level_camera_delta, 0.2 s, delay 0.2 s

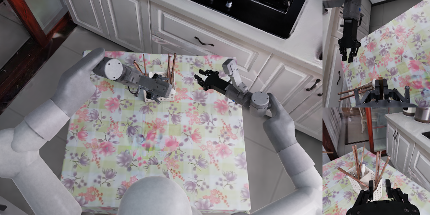R 160 942 547, -73 27 63, 66 3 76, 24. L 17 851 429, 67 74 7, -33 39 -86, 7. Camera 1243, 0 92 40, 100 -1 0

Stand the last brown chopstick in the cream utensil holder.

R517500489497497495501 L487473558492470481493
